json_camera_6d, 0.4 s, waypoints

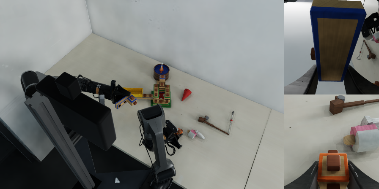R 197 211 1283, 71 -12 70, 59 65 -48, 31. L -71 9 1125, 96 25 -13, -5 60 80, 31. Camera 1176, -1 -61 -79
{"right": {"position": [0.197, 0.211, 1.283], "rotation": [0.396, -0.752, -0.527, 0.588, 0.648, -0.484], "gripper": 0.031}, "left": {"position": [-0.071, 0.009, 1.125], "rotation": [-0.280, 0.757, -0.590, -0.053, 0.602, 0.797], "gripper": 0.031}}

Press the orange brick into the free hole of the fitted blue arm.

{"right": {"position": [0.196, 0.201, 1.266], "rotation": [0.397, -0.759, -0.516, 0.585, 0.643, -0.495], "gripper": 0.000}, "left": {"position": [-0.071, 0.009, 1.126], "rotation": [-0.279, 0.758, -0.590, -0.055, 0.601, 0.798], "gripper": 0.000}}
